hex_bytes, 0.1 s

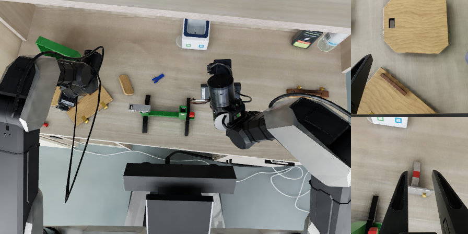R 124 676 277, 4 60 80, 100 -8 1, 26. L -375 780 273, -69 71 14, 20 0 98, 105. Camera 830, 0 97 23, 100 0 0

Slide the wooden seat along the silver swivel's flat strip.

800800800800800800BFA7FE7F980D800800800002
